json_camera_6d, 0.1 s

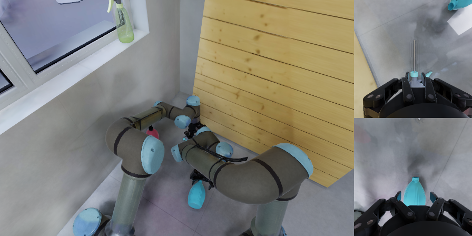R 127 361 1016, -25 73 64, 94 33 -1, 87. L 114 133 1246, 8 73 67, -86 40 -33, 41. Camera 1083, 0 -65 -76
{"right": {"position": [0.127, 0.361, 1.016], "rotation": [0.221, -0.595, 0.772, 0.943, 0.332, -0.015], "gripper": 0.087}, "left": {"position": [0.114, 0.133, 1.246], "rotation": [0.509, 0.550, -0.662, -0.857, 0.396, -0.330], "gripper": 0.041}}

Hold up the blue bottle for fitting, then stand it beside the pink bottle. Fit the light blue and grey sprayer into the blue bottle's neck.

{"right": {"position": [0.122, 0.373, 1.028], "rotation": [0.219, -0.595, 0.774, 0.944, 0.329, -0.014], "gripper": 0.088}, "left": {"position": [0.114, 0.141, 1.255], "rotation": [0.509, 0.549, -0.663, -0.857, 0.393, -0.333], "gripper": 0.041}}
